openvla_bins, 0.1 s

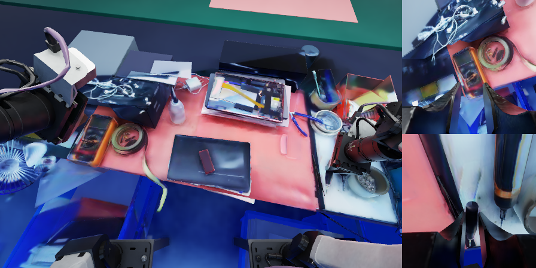R 393 99 536, 13 23 96, 93 32 -20, 17. L -256 -44 367, 15 -36 92, 75 65 13, 30. Camera 558, 0 -47 -88

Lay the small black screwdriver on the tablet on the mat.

117 124 125 131 129 128 11 128 128 128 128 128 128 85
